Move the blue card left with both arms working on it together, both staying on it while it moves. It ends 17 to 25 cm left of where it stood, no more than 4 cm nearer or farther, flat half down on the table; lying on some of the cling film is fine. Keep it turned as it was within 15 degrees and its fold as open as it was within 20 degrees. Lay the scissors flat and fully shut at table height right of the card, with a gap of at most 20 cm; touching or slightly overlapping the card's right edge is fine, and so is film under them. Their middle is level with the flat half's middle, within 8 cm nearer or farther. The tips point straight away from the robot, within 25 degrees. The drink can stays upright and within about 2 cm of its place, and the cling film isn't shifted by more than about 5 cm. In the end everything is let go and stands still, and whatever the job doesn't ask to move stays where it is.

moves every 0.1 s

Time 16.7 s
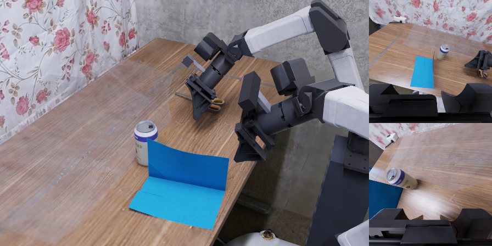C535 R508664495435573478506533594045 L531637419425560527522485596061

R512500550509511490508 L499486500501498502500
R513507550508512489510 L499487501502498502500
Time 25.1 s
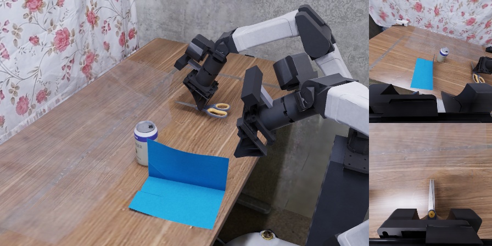C535 R513674516460589521546499589021 L530634419423558526520484597061

R504476456502499504490
R502475458502498505490
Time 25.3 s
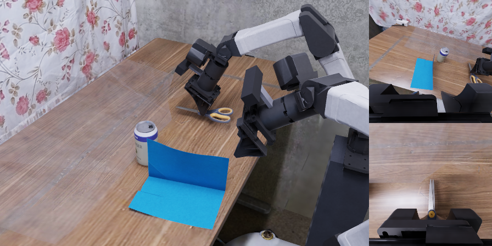C535 R515674508461590521544499590021 L530634419423558526520484597061

R499475458502498506490
R498477459502499507490
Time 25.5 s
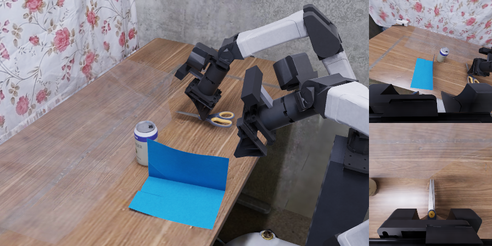C535 R515673501461590520542498591021 L530634419423558526520484597061

R499479461502499507490
R500482460501499507490
